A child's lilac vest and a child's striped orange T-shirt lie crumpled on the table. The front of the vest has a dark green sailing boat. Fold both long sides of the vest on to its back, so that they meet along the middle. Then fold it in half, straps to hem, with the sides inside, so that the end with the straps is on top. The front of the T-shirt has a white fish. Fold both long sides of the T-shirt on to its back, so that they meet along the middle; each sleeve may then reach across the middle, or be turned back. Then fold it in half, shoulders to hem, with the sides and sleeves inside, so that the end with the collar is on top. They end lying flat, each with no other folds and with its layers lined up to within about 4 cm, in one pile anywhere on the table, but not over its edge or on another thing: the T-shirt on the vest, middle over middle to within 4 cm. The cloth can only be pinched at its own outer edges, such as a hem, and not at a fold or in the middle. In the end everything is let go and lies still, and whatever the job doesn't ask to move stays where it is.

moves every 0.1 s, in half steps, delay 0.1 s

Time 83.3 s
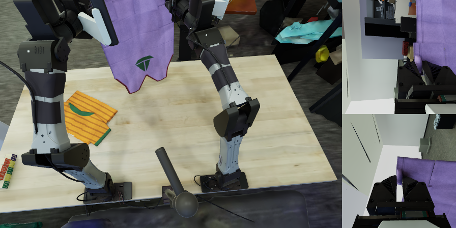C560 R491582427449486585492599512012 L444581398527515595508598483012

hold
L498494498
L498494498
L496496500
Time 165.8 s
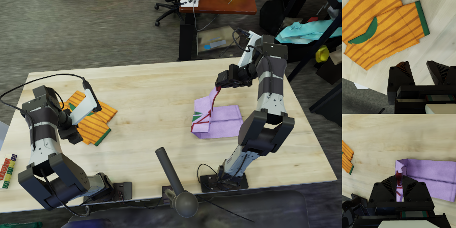C560 R549660376452583528587549506012 L398681334492599513548515413041

R522496496507492507490
R518492496507494509490
R520494496505496508490
R518496496505498508490
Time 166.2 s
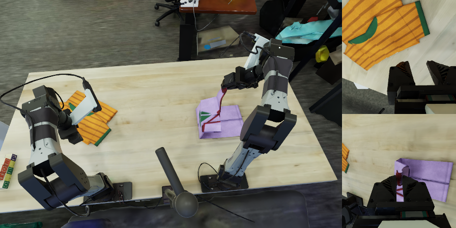C560 R557664376451583528587548508012 L398681334492599513548515413041

R510492497505496508490
R506488497505496508490
R504488496503498508490
R504488496503498508490
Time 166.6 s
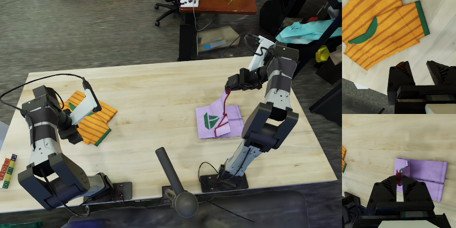C560 R561666376451583527587548509012 L398681334492599513548515413041

R506484499505500508490
R504482498507500509490
R500478500507500509490
R492478499505498508490
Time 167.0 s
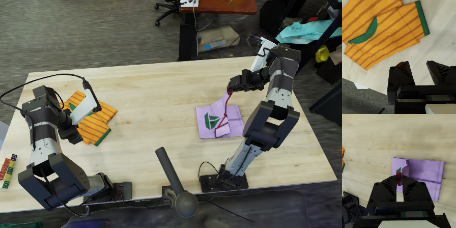C560 R563667376451583527587548509012 L398681334492599513548515413041

R490478499505498508490
R490478499505500508490
R490474499505500508490
R490476499505500506490
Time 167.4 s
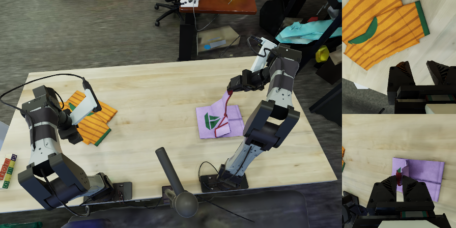C560 R563667376450582527586550509012 L398681334492599513548515413041

R494478499506500505490
R496486500
R498490500
R500492500
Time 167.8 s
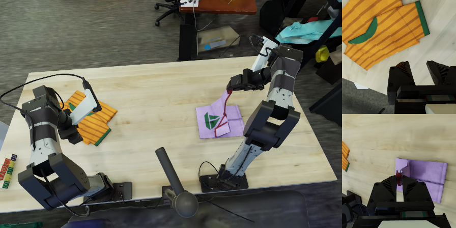C560 R562665376447580528585552510012 L398681334492599513548515413041

R500492500
R500494500
R500494500
R500496500
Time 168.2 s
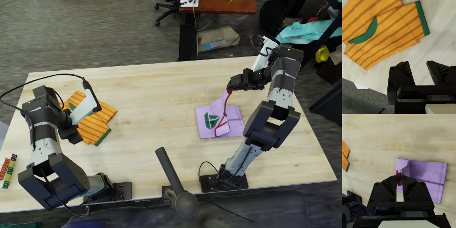C560 R562665376447580529585552510012 L398681334492599513548515413041

hold
hold
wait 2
R520524500497502508490
R538546501496502518490
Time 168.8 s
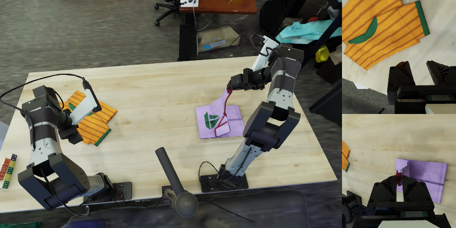C560 R562664376448580529585552511012 L398681334492599513548515413041

R538550499496502518490
R538574499492500525490
R534586501489496529490
R526572502492496525490
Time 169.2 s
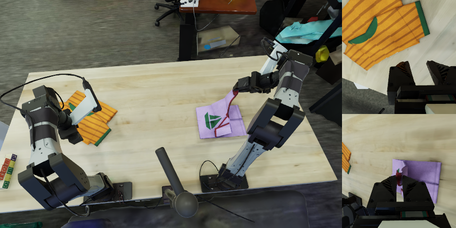C560 R569667376445577532582556508012 L398681334492599513548515413041

R530578501493498530490
R528576496495498532490
R518564496495498530490
R519572494492498525490
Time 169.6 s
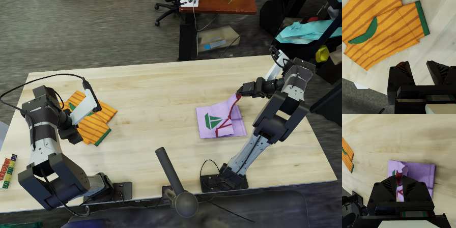C560 R577679377436570531575566507012 L398681334492599513548515413041

R514568495494498522490
R514574495496498520490
R518584496494500520490
R520590496494502520490
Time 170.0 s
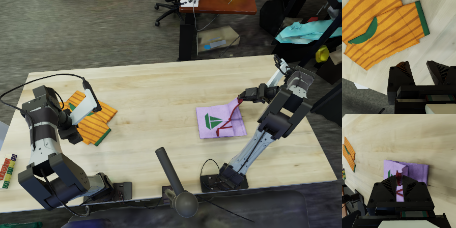C560 R581688377430565530570572506012 L398681334492599513548515413041

R518594496494502520490
R508572495497500516517
R503556494497498508517
R499544492496496502514
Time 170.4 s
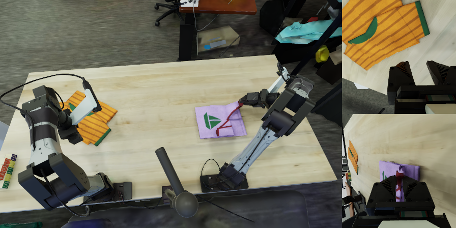C560 R584696378426559533564577505020 L398681334492599513548515413041

R493534487494496503500
R489532485491496507500
R487530483489496507500
R514496473499510508512
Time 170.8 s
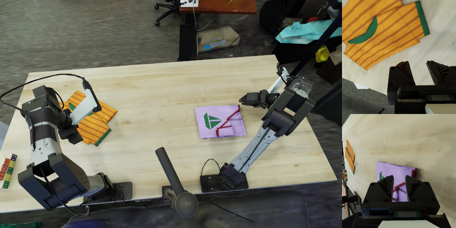C560 R585697379427560533565576507027 L398681334492599513548515413041

R541454465511522509512
R524436456511520491507
R488422455511510471500
R466430471507502468500
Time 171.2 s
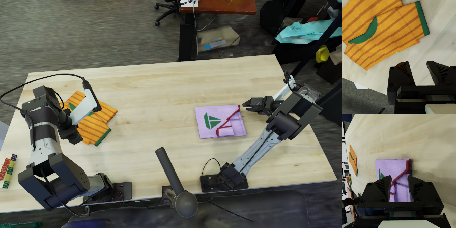C560 R589697371429558539564577501038 L398681334492599513548515413041

R452448476501494460500
R455476468496496457500
R467494465491500465500
R469490465491500459500
